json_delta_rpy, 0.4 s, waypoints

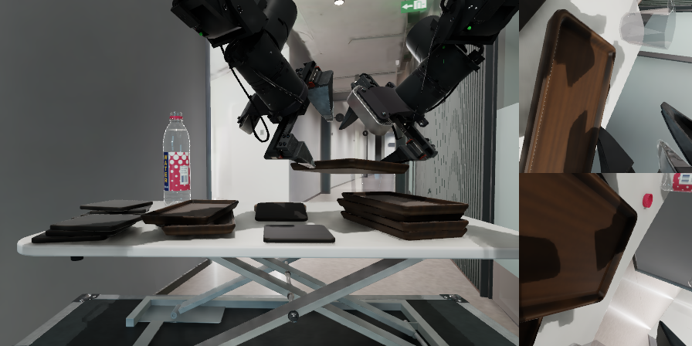R 525 -177 132, 56 55 -62, 44 44 78, 88. L 486 -99 142, 60 -56 -56, 41 -38 83, 88. Camera -34 -10 107, 100 1 -4, 1 -100 0

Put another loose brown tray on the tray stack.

{"right": {"position": {"x": -16.0, "y": -61.3, "z": -4.7}, "rotation": {"roll": 3.6, "pitch": 1.6, "yaw": 4.8}}, "left": {"position": {"x": -2.7, "y": -87.7, "z": -0.4}, "rotation": {"roll": -2.4, "pitch": -1.0, "yaw": -0.6}}}
